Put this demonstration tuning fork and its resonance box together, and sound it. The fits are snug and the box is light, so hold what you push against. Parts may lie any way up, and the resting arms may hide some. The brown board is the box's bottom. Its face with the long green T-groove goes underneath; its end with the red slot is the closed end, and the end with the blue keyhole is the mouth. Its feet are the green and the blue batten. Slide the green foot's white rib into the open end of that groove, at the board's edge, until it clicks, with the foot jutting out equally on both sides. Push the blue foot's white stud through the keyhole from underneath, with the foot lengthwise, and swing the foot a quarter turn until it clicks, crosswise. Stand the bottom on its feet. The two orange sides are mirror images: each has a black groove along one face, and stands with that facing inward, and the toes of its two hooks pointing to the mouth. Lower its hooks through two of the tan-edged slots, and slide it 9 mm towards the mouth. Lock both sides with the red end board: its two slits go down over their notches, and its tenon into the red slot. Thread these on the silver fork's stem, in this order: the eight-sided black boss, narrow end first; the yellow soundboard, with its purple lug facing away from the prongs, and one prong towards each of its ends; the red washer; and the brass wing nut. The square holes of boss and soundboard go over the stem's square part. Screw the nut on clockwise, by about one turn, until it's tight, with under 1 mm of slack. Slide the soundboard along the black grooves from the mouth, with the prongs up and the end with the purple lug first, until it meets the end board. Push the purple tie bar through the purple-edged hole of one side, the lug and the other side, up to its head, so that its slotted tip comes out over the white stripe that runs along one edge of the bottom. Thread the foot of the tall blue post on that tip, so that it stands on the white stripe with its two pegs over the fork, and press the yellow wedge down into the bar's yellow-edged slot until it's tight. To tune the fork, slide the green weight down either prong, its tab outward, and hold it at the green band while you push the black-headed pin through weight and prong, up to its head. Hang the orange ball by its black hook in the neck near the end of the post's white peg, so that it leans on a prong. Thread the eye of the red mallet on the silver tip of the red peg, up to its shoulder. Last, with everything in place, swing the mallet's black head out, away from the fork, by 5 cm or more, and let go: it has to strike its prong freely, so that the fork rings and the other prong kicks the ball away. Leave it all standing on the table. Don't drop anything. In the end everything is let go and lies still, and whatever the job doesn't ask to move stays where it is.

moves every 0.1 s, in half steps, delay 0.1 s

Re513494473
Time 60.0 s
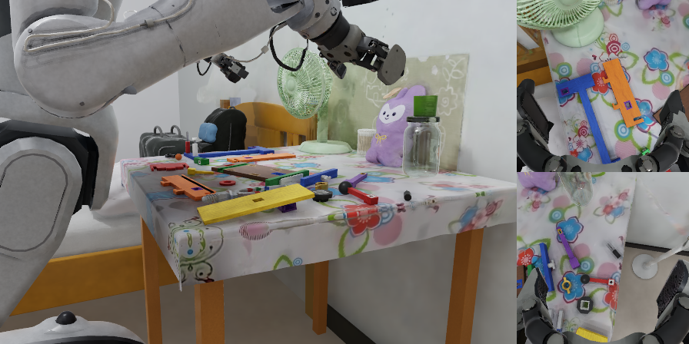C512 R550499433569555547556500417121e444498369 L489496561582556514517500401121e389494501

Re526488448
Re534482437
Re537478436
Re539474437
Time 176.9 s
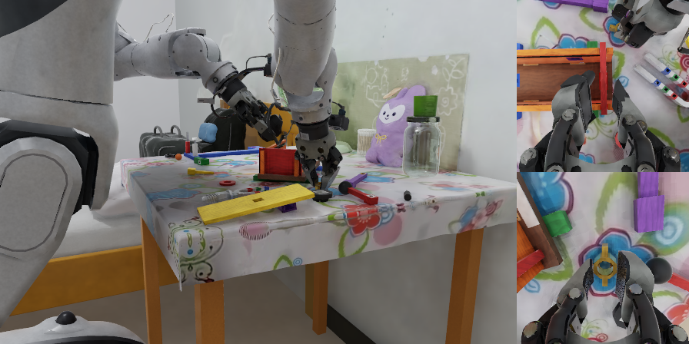C512 R531553453519594528582501443024e506459365 L507529470568570479470500405018e400481532

R506448513 L482502538
R516428525 L478500550
R529428554502500497490 L483500537
R539438573 L493500517
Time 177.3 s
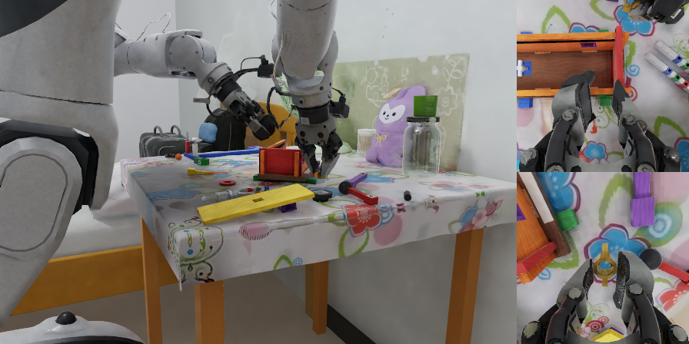C512 R531545455519595527582500442024e507456366 L503529478568570479470500404018e396478536

R543472597503500495490
R548502604
R534528582
R521538560
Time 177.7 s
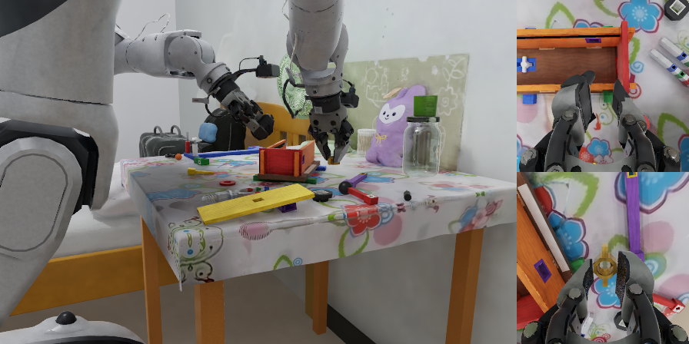C512 R539542468521594526581498442024e509455379 L502529479568570479471500404018e394478537

R505546531
R499544518
R498532508
R498516508
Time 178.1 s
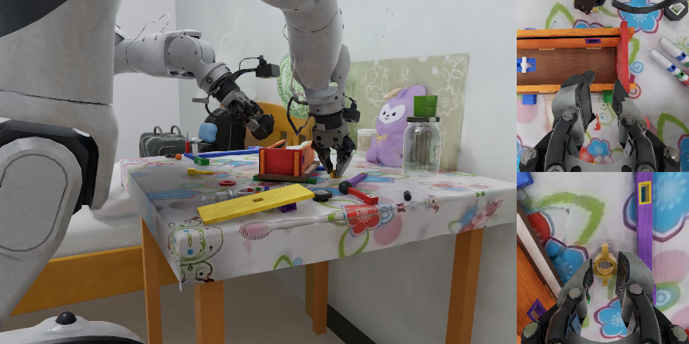C512 R542552475521594527581499442024e507460389 L503529479568570479470500404018e394478537

R499504509
R499500509
R499500506
R499500506
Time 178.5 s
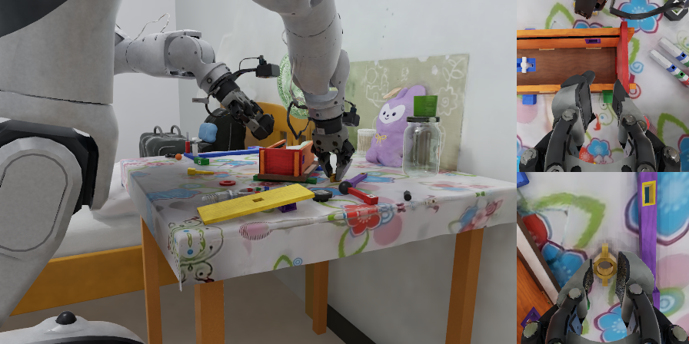C512 R542553475521594527581499442024e506461390 L503529479568570479470500404018e394478537

R498498503
R498498503
R498500503
R500500504
R498498503
R498498503
R498500503
R500500504
R498498503
R498498503
R498500503
R500500504500500500514
R500500504500500500511
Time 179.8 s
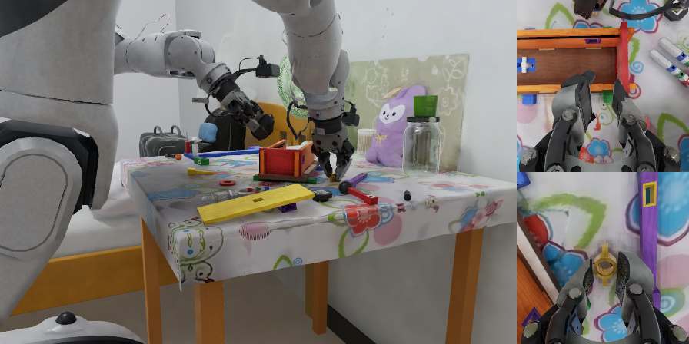C512 R542553475521594527581499442025e506461390 L503529479568570479470500404018e394478537

R498496503500500500507
R499492506
R494472499
R492450491
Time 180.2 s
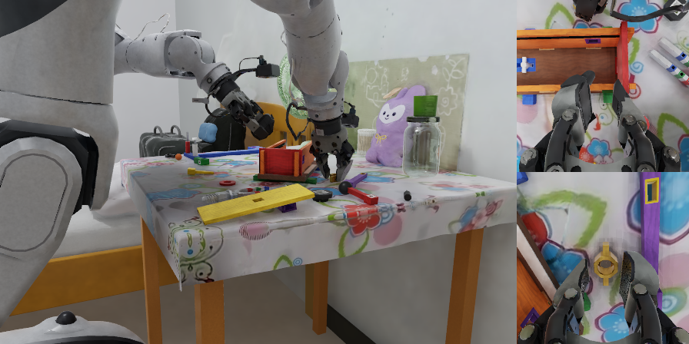C512 R541553475521594526581499442034e506461389 L503529479568570479470500404018e394478537

R491448472504502498522
R489458455504506498522
R481468422504510498514
R472468401505514496500
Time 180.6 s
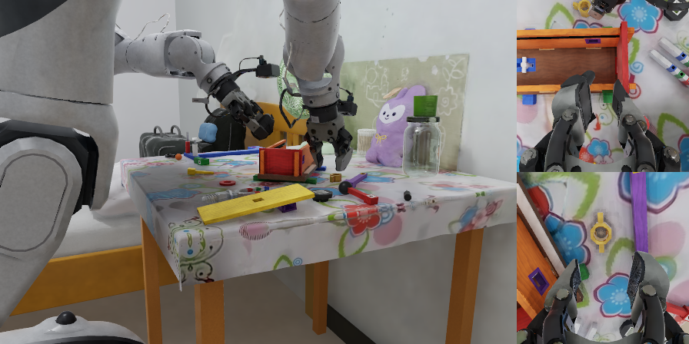C512 R538546467522594527579499439054e508458377 L503529479568570479470500404018e394478537

R457472383506518494500
R444476377507520495500
R416484394506522497500
R395490409506524497500
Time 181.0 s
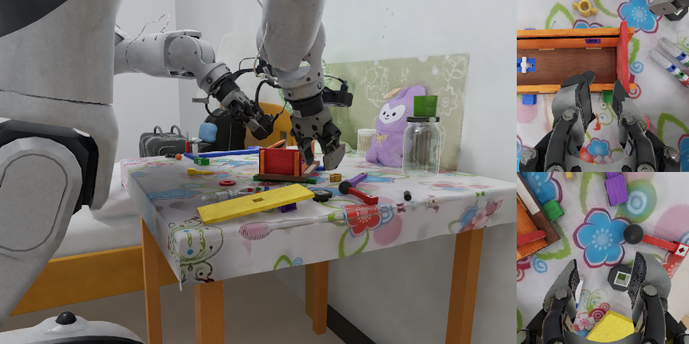C512 R528541444530592526570498428056e504456355 L503529479568570479470500404018e394478537

R395498451506518497500
R409506477505514499500
R420508502505510499500
R416514502503514502500e349634482
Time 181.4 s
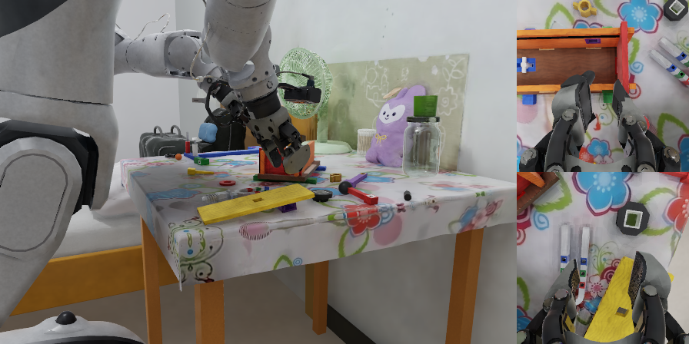C512 R512540435537589526561497421056e492463343 L503529479568570479470500404018e394478537

R410518508504516505500e356612498
R410520508506516506500e370584506
R433514512506510506500
R461506512504506505500
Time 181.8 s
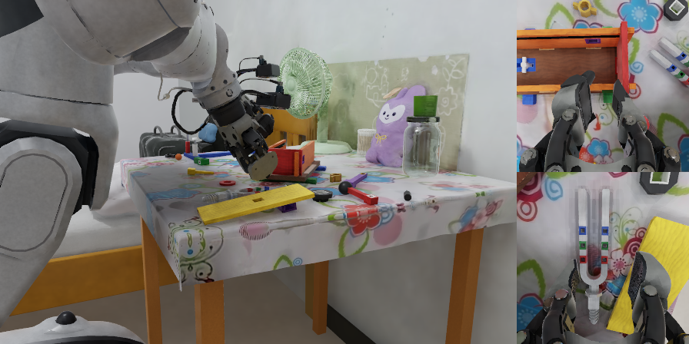C512 R497543435540589524554498416056e468481341 L503529479568570479470500404018e394478537

R490498510
R496496507e485508503
R502494504e490506501
R501496505
